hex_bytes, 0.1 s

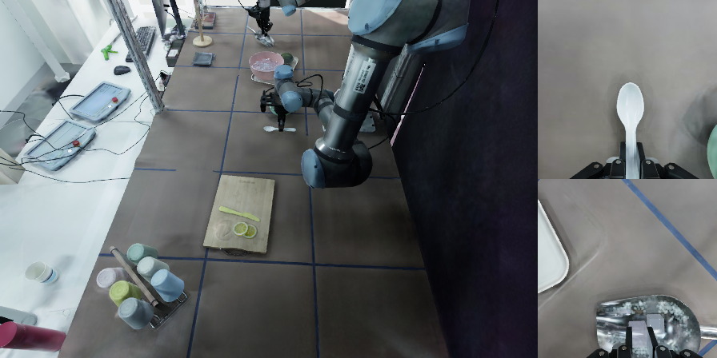R -30 945 1805, 1 100 0, -70 0 72, 20. L 58 974 978, 0 100 0, 4 0 100, 15. Camera 1010, 0 82 57, 100 0 0

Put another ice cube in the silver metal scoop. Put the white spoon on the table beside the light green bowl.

7FE7FF812800800800F4B8037FC80D8037FF808F66
